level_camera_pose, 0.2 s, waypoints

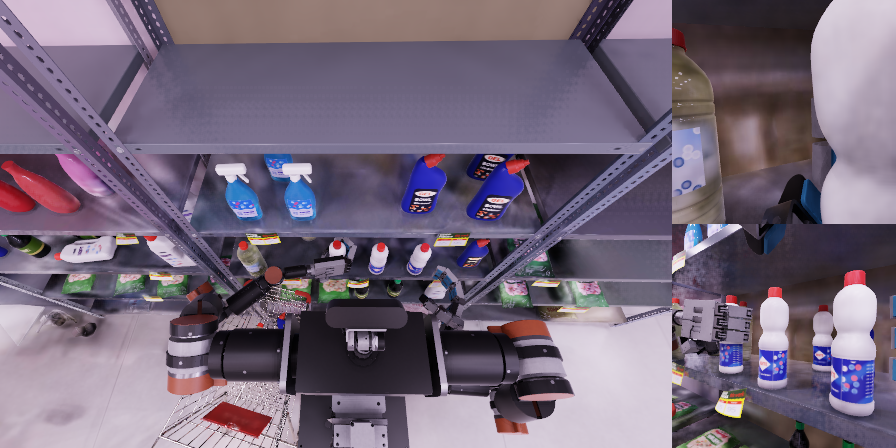R 305 1071 341, -83 -5 55, -44 -53 -72, 121, tips -102 -40 148, -150 -182 138, -123 -202 135, -93 -218 133. L -28 1129 560, -9 5 99, 90 -43 10, 3, tips -97 77 127, -79 83 109, -53 96 105, -30 115 103. Camera 1227, -2 86 50, 100 2 0
R576768335417495555456447428121t500500500i500500500m500500500r500500500 L493782390491505599590457510003t500500500i500500500m500500500r500500500

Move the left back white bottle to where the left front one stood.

Ri499499500m499499500r499499500 L493783390492506600589456510040t498488509i482530525m481533528r488524522
